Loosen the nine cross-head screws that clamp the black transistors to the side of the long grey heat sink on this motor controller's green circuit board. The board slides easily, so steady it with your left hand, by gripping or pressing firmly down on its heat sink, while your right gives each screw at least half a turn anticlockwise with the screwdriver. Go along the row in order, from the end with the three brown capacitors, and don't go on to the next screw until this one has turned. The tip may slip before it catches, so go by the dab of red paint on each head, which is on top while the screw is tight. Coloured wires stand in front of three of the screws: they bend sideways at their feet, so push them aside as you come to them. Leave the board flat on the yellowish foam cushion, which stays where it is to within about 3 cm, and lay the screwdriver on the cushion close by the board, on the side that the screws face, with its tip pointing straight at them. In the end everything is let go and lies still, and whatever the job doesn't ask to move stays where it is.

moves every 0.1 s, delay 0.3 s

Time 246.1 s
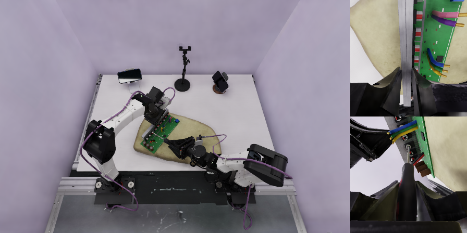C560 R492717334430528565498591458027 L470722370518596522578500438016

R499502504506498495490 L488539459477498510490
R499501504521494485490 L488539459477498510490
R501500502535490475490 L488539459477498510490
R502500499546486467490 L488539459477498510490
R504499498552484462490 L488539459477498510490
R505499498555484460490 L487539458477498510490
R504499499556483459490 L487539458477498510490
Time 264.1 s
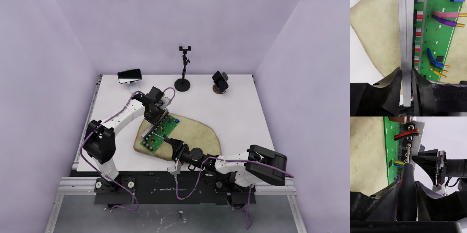C560 R495716338417528548474404510027 L470722370517596522578500438017

L489539459477498510490
L489539459477498510490
L488539458477498510490
R502498498496501504490 L488539458477498510490
R504498497491503507490 L488539458477498510490
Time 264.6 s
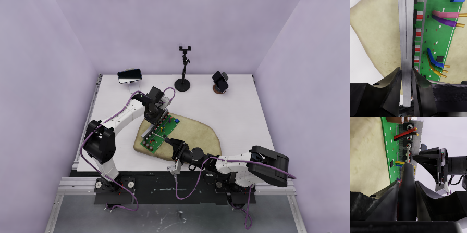C560 R495715338416528547476404514027 L470722370517596522578500438017

R507497496491503507490 L488539458477498510490
R510497496493503506490 L488539458477498510490
R511499496495503504490 L488539458477498510490
R513500496497503503490 L489539459477498510490
R514500495497503503490 L489539459477498510490
R516504494496503502490 L488539459477498510490
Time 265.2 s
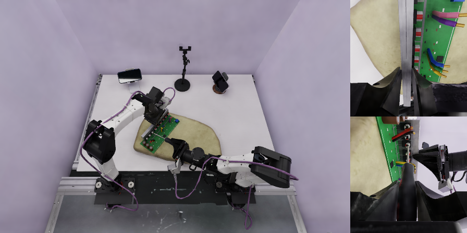C560 R496714337416526547482404522027 L470722370517596522578500438017

R513508494496502500490 L488539458477498510490
R508513495490503503490 L488540458477498510490
R504518496484504505490 L488539458477498510490
R504518496471508515490 L488539458477498510490
R504517496460511524490 L489539459477498510490
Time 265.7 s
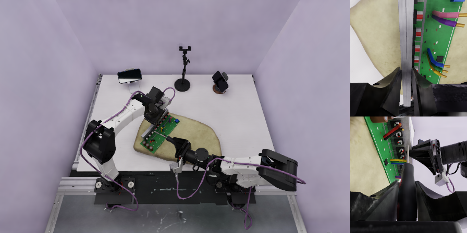C560 R498710337415521549490403524027 L470722370517596522578500438017

R504513496452514532490 L489539459477498510490
R505511497448516535490 L488539459477498510490
R505511498446516537490 L488539458477498510490
R506512498444517537490 L488539458477498510490
R506511499452515532490 L488539458477498510490
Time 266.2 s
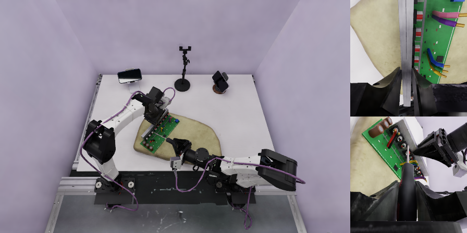C560 R498713336415518550519423560027 L470722370517596522578500438017

R505511498460513526490 L488539458477498510490
R505511498459513527490 L488539458477498510490
R506511499454514530490 L489539459477498510490
R507512500449516534490 L489539459477498510490
R508513500446517536490 L489539458477498510490
